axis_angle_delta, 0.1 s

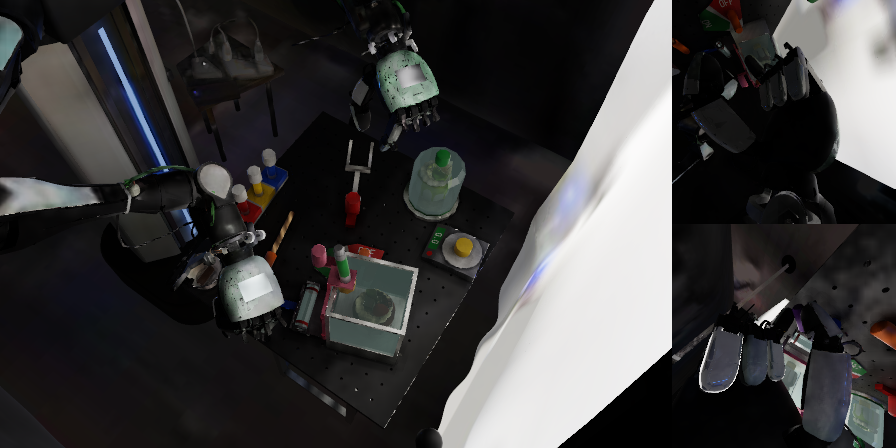R 428 -222 36, 21 22 -95, -87 50 -7, 11, tips 42 92 66, 44 54 71, 24 75 5, 38 75 -8, 53 71 -22. L 442 127 176, -22 -60 -77, 94 -34 0, 35, tips 21 -104 76, 22 -42 77, 16 -73 12, 32 -74 0, 49 -73 -10. Camera 724 -396 902, -28 41 -87, 82 57 0

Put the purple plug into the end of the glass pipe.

right position: 2.0 -1.2 0.4; rotation: -0.11 -0.38 0.92 10.2; gripper: 0.0; thumb: 0.0 0.0 0.0
left position: 0.0 0.0 0.0; gripper: 4.1; thumb: 0.0 0.1 0.0
